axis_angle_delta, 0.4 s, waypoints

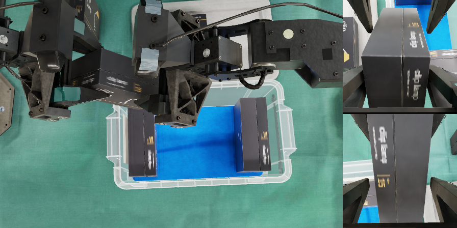R -2 61 276, 2 72 -70, 100 -3 -1, 64. L 0 116 281, -1 -71 -71, -100 0 1, 52. Camera -153 9 790, 18 1 -98, 1 -100 -1

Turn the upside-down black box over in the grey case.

right position: 0.0 0.0 0.0; rotation: 0.65 -0.63 -0.41 0.1; gripper: 2.3
left position: 0.0 0.0 0.0; rotation: -0.03 1.00 0.01 0.2; gripper: 1.0
